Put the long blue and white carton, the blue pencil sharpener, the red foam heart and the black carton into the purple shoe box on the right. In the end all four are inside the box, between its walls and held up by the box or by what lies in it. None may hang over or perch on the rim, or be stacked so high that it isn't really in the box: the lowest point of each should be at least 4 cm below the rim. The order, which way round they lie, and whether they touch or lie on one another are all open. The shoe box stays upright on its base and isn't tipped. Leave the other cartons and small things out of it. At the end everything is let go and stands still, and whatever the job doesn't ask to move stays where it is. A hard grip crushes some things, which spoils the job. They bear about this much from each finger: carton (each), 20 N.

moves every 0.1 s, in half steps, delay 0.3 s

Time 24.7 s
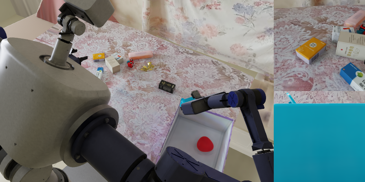C550 R558696388477582552593503537074e599659270 L423706488562532572575501434082e323696369

hold
hold
hold
hold
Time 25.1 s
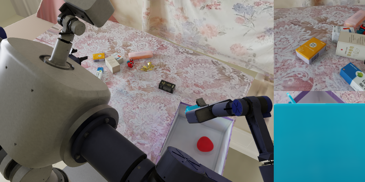C550 R561696380481584551593500536074e599657262 L423706488562532572575501434082e323696369

R501520504e496510499
R505570511e484536495
R505626511501502502500e466562485
R500656500e455572476
R491654486498500501500e454566474
R489606485e468544483
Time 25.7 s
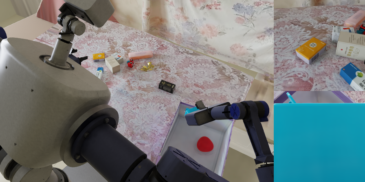C550 R562706382481583552593500536074e596661261 L423706488562532572575501434082e323696369

R495542491e488516493
R499508498
hold
hold
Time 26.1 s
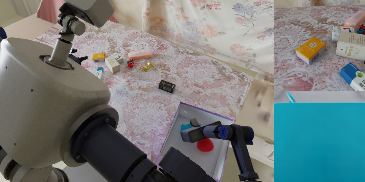C550 R561732380480584551594501535074e589672257 L423706488562532572575501434082e323696369

hold
R500500500499500498514
R500500500499500498508
hold
hold
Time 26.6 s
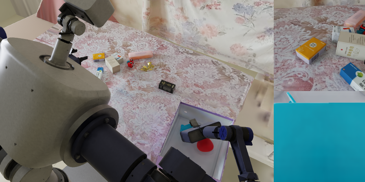C550 R561732380480584551594500535077e589673257 L423706488562532572575501434082e323696369

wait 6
R503450510501500502500e514484510
R505344515e540446529
R501274504e557416537
R498320488501498496500e543426524
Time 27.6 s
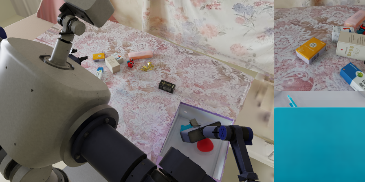C550 R561730380480584551594500535081e590671258 L423706488562532572575501434082e323696369

R501424491e517466509
R502486499
R500498500
hold
